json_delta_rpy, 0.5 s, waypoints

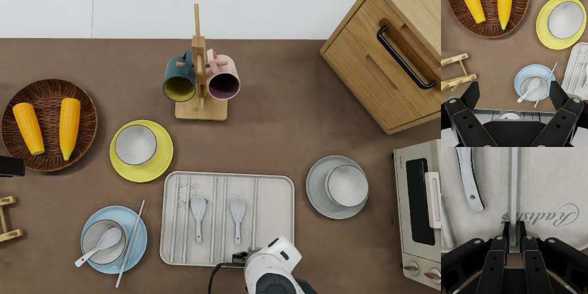R 302 -102 23, -1 -1 -100, -5 -100 1, 14. L 512 389 367, 0 0 -100, 5 -100 0, 88. Camera 473 10 904, 15 -2 -99, -1 -100 2

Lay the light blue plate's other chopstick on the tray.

{"right": {"position": {"x": -15.1, "y": 86.0, "z": 43.5}, "rotation": {"roll": 0.3, "pitch": -0.3, "yaw": -2.3}, "grip": 0.18}}
